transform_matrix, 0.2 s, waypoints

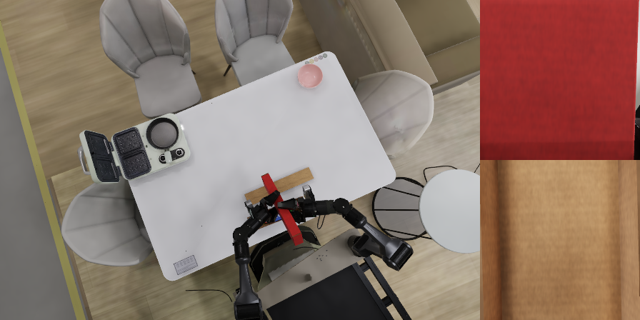R 305 -3 310, 33 92 -22, -56 0 -83, 78. L 348 0 282, 31 -92 -23, 57 -2 82, 83. Camera 401 135 1497, 13 -5 -99, -42 -91 -1
right matrix: 0.759 -0.562 0.328 0.305 -0.396 0.001 0.918 -0.003 -0.517 -0.827 -0.221 0.310; gripper: 0.078
left matrix: 0.760 0.569 0.313 0.348 0.391 -0.015 -0.920 0.000 -0.519 0.822 -0.234 0.282; gripper: 0.083

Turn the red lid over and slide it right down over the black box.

right matrix: 0.759 -0.557 0.338 0.307 -0.405 0.003 0.914 -0.005 -0.510 -0.831 -0.224 0.310; gripper: 0.073
left matrix: 0.761 0.563 0.321 0.348 0.395 -0.009 -0.919 0.000 -0.514 0.826 -0.229 0.284; gripper: 0.077
